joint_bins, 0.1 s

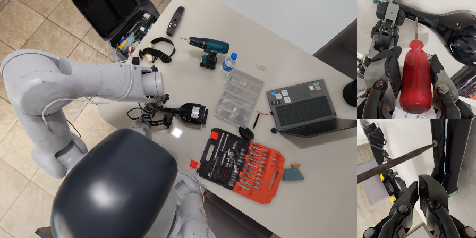R joints -61 -97 10 -87 50 20 -73, 344 190 49, 80 24 -55, -52 -15 -84, 0. L joints 111 82 -113 -118 -139 34 -7, 344 139 191, 6 -2 -100, 66 -75 6, 33. Camera 199 -61 1086, 14 10 -99, 56 -83 0

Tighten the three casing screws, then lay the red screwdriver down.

128 128 128 128 128 128 128 0 128 128 128 128 128 127 128 0
